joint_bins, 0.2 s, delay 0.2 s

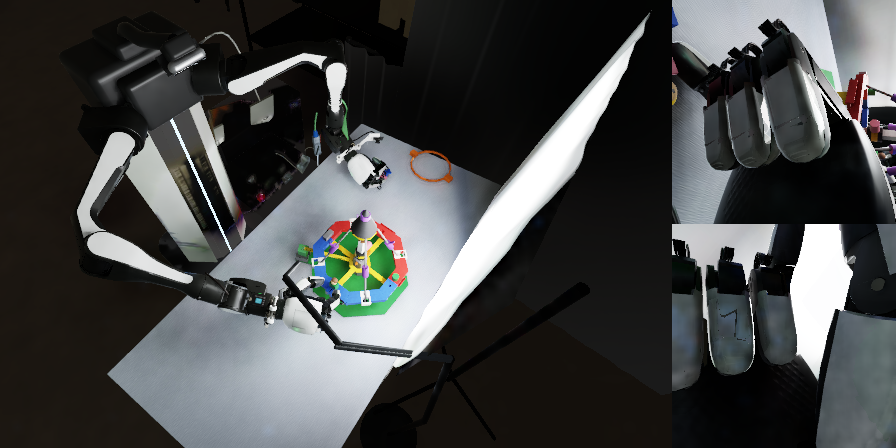R joints -34 -71 82 16 28 -11, 532 -31 140, -6 100 2, -100 -6 3, 33, tips 39 97 68, 40 40 73, 23 74 8, 39 72 -5, 53 72 -17. L joints 95 -59 62 -28 -75 123, 344 455 12, 23 37 -90, 85 -52 0, 20, tips 31 -95 70, 31 -49 73, 20 -74 9, 32 -73 -5, 47 -73 -20. Camera 792 -290 1024, -36 40 -84, 74 67 0

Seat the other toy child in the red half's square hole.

128 128 128 128 128 128 103 128 128 128 128 128 128 128 128 128 128 128 128 128 128 128 125 146 123 146 141 92 0 128 128 128 128 128 128 128 128 128 128 128 128 128 128 128
